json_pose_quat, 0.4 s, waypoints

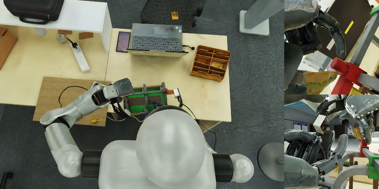R 326 1 232, 35 74 57, 33 47 -82, 55, tips 24 100 131, 18 160 138, 2 107 74, -19 110 78, -39 109 74. L 376 151 189, 31 23 -92, -55 84 2, 27, tips 55 -112 114, 58 -146 129, 28 -105 67, 7 -114 72, -12 -119 68. Camera -21 46 1323, 33 1 -94, 3 -100 0
{"right": {"position": [0.326, 0.001, 0.232], "rotation": [0.853, -0.458, 0.079, -0.239], "gripper": 0.055, "thumb": [0.024, 0.100, 0.131], "index": [0.018, 0.160, 0.138], "middle": [0.002, 0.107, 0.074], "ring": [-0.019, 0.110, 0.078], "little": [-0.039, 0.109, 0.074]}, "left": {"position": [0.376, 0.151, 0.189], "rotation": [0.184, -0.279, 0.940, 0.066], "gripper": 0.027, "thumb": [0.055, -0.112, 0.114], "index": [0.058, -0.146, 0.129], "middle": [0.028, -0.105, 0.067], "ring": [0.007, -0.114, 0.072], "little": [-0.012, -0.119, 0.068]}}

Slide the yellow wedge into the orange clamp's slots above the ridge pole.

{"right": {"position": [0.326, 0.000, 0.232], "gripper": 0.060, "thumb": [0.024, 0.100, 0.130]}, "left": {"position": [0.367, 0.149, 0.210], "rotation": [0.180, -0.282, 0.940, 0.067], "gripper": 0.032, "thumb": [0.055, -0.113, 0.114]}}
